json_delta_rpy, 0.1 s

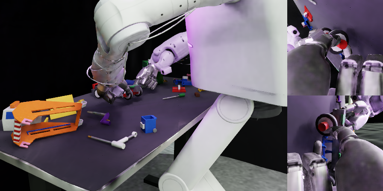R 456 -72 57, -41 86 -31, -60 0 80, 27, tips -39 -77 199, -35 -110 197, -18 -75 99, 1 -78 91, 19 -87 80. L 443 65 47, -26 -72 -64, 92 3 -40, 14, tips -40 85 193, -39 107 194, -17 75 101, 3 76 93, 21 82 84. Camera -227 922 338, 54 -80 -26, -83 -56 0

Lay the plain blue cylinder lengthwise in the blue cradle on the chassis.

{"right": {"position": {"x": 0.7, "y": -1.3, "z": 0.3}, "grip": 0.32}, "left": {"grip": 0.00}}
